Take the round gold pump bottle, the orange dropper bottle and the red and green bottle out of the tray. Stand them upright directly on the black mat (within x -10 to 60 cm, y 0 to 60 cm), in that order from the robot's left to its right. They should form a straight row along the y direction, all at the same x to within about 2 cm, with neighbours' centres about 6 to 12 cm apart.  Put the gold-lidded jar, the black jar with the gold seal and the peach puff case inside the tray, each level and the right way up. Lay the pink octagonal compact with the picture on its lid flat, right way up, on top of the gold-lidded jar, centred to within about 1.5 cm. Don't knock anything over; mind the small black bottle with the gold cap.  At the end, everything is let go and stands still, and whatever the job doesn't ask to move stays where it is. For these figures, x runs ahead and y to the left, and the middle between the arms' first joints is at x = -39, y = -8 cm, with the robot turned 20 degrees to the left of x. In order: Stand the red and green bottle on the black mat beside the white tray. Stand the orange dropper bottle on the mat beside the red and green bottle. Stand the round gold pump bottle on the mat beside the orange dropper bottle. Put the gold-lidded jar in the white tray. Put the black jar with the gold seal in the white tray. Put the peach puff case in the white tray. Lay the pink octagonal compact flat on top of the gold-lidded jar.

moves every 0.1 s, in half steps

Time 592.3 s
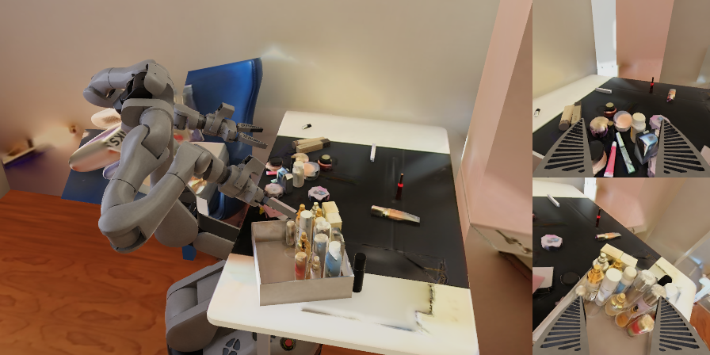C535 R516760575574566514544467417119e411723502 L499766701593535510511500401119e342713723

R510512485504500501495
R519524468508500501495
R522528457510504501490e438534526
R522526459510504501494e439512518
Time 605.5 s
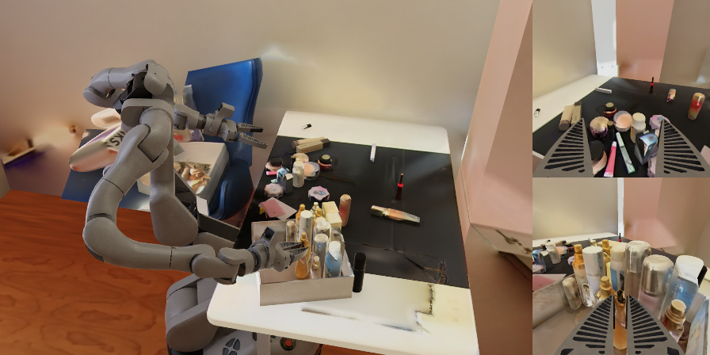C535 R530785564565541564570501429018e390735514 L499766701593535510511500401119e342713723

R500502498498500500491
R500502498498500500493
R500502498500500500494
R500500498500500500494
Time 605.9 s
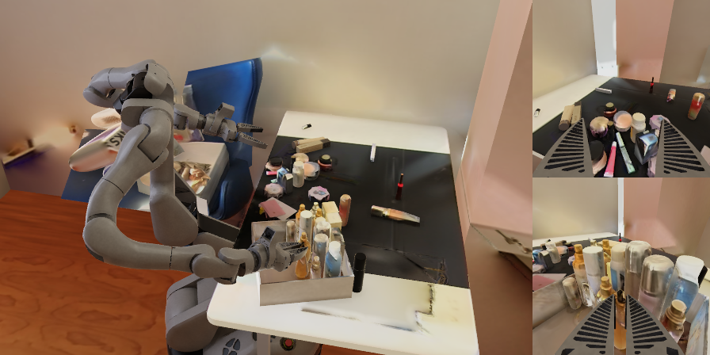C535 R530785564565541564570501429016e390735514 L499766701593535510511500401119e342713723

R493482495500500500504
R487462492
R473430490
R461410488
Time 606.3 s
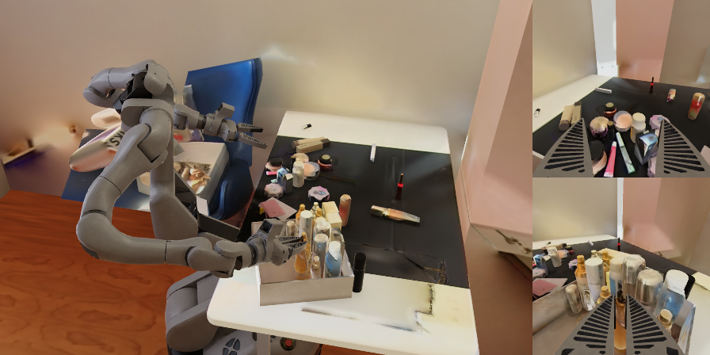C535 R528774560566541563570499428016e387732513 L499766701593535510511500401119e342713723

R451408505502502502500
R447416521
R440428556504508503500
R438440584504512501500
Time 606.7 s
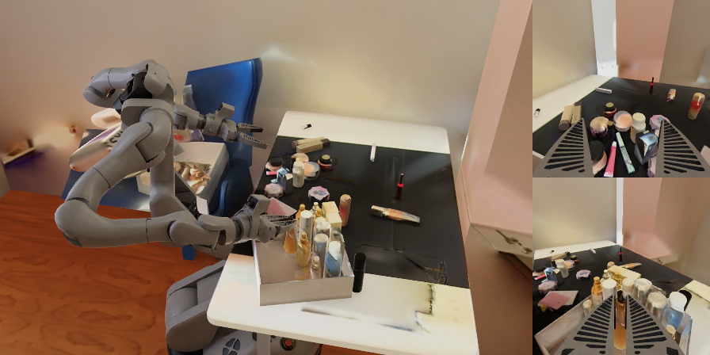C535 R519758567568540561567500425016e376725516 L499766701593535510511500401119e342713723

R436454610504514501500
R442466623504516499500
R461476636504512499500e455518560
R481476635505510497500e496536532
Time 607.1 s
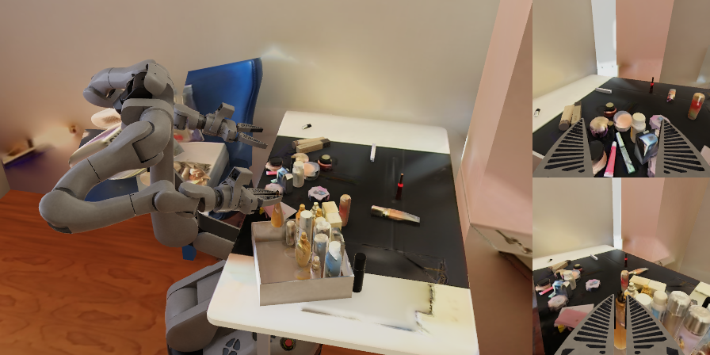C535 R510753588574539555559501420016e364724526 L499766701593535510511500401119e342713723

R512476627505504495500
R529478621503498494500
R547484610501494494500
R557484599501494492500e671568449
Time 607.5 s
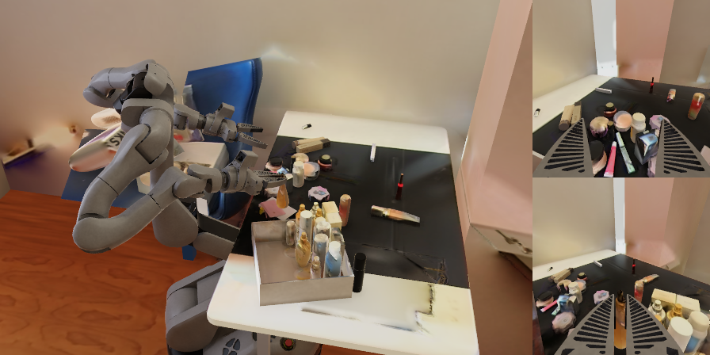C535 R514751611576537554557503418016e381739522 L499766701593535510511500401119e342713723

R566490578499498492500e667548461
R567494570499500492500
R573494559499502494500
R576496551499506494500
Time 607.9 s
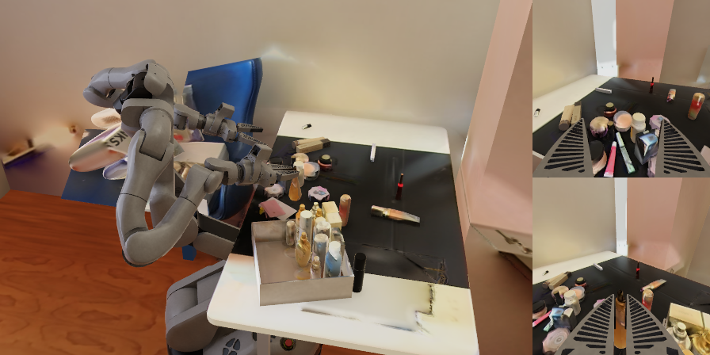C535 R526754625576536554557503418016e411748519 L499766701593535510511500401119e342713723

R584498546499510494500
R590502547499514496500e611552570
R610508548501520496500
R622514551500524498500
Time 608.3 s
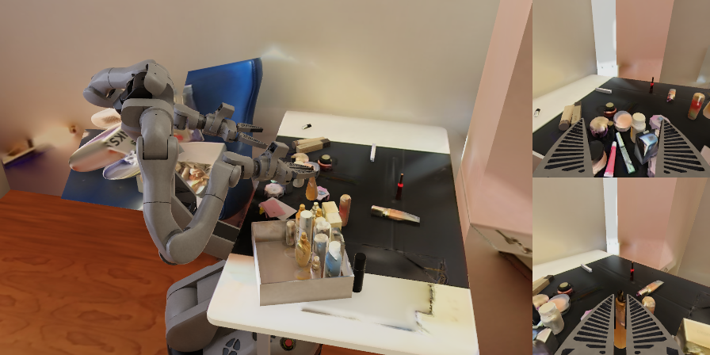C535 R542760635581537545549501413016e432759532 L499766701593535510511500401119e342713723

R626526550500528500500
R626534552500530502500e553540671
R620544551501530504500e535524667
R605560559503526508500
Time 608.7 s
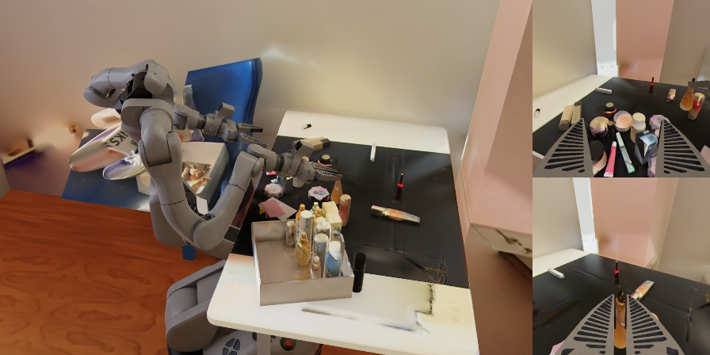C535 R566770642588540526529499404016e443767562 L499766701593535510511500401119e342713723

R576558545503518505500
R552552530504512503500e496498570
R524548515502506500500e475504547
R500548512
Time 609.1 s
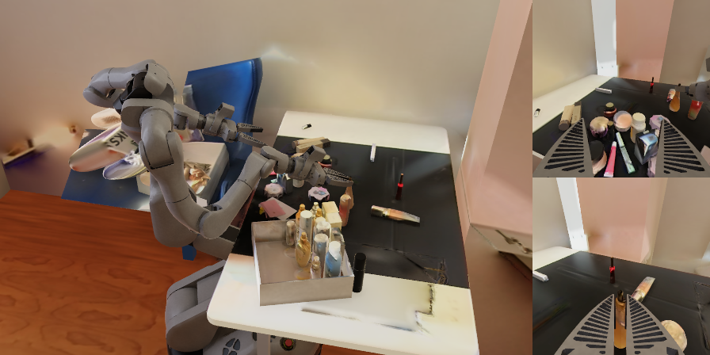C535 R578782648590541517519500402016e444766577 L499766701593535510511500401119e342713723

R493538507
R495528505
R497514504e482502514
R497506504e486502516
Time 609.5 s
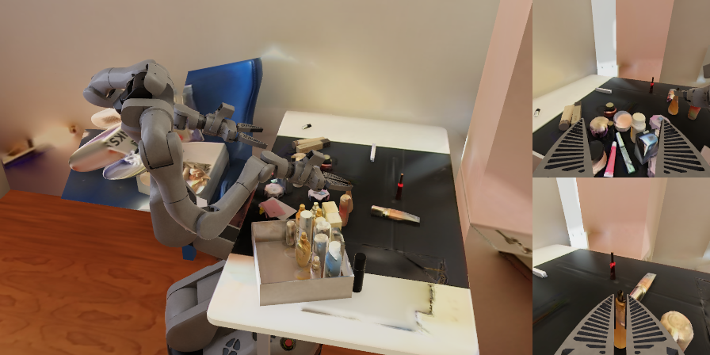C535 R578786648590541517519500402016e441767577 L499766701593535510511500401119e342713723

R495506505
R497504504
hold
hold
R498502502502500502520
